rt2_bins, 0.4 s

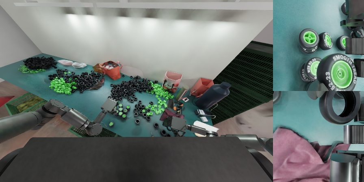R 278 -319 86, 2 0 -100, -80 -60 -1, 37, tips -58 -65 137, -71 -120 138, -37 -115 122, -6 -90 64. L 451 218 141, 0 -1 -100, 100 9 0, 37, tips -56 84 127, -65 136 125, -34 140 123, -11 105 32. Base. Camera 59 -1 847, 66 -1 -75, 0 -100 0

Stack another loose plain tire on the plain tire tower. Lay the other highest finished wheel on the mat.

0 125 127 156 128 128 129 184 128 128 128 128 128 128 128 128 128 128 128 128 105 158 153 129 127 128 186 128 128 128 128 128 128 128 128 128 128 128 128 128 128 128
